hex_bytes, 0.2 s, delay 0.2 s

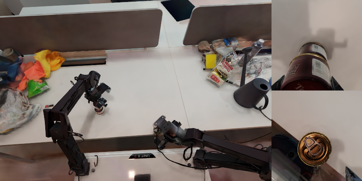R 129 833 237, -33 87 37, 74 0 67, 87. L -239 826 414, 0 100 1, 78 0 -62, 52. Camera 911, -1 85 52, 100 2 0

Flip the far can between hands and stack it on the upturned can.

8038027FA8008008000117F9801803800800800957
